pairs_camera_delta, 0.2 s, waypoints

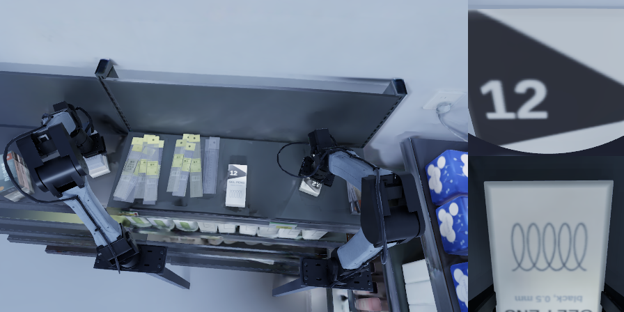R 278 68 1001, 8 26 96, 93 34 -17, 63. L -497 1 1033, -4 41 91, 93 -33 19, 63. Camera 930, 1 -47 -88

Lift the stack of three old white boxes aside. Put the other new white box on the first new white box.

R: position x=+0 y=-7 z=-12 rotation rx=+0.2 ry=+0.0 rz=+0.0 grip=-23 | L: position x=+2 y=-3 z=-10 rotation rx=-0.7 ry=+0.1 rz=-0.1 grip=-23
